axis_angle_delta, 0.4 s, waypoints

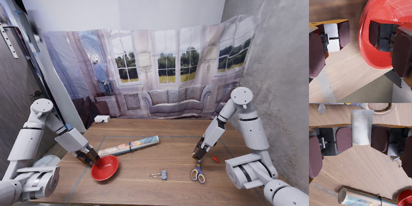R 489 -275 102, -4 33 -94, -83 51 21, 23. L 480 370 42, -11 -49 -87, -20 -84 50, 41. Base. Camera 49 -3 717, 89 -2 -46, -2 -100 0

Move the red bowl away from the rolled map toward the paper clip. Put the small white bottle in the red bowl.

right position: 0.0 0.0 0.0; gripper: 2.2
left position: 0.0 0.1 -0.1; rotation: 0.07 -0.25 0.97 0.4; gripper: 0.4
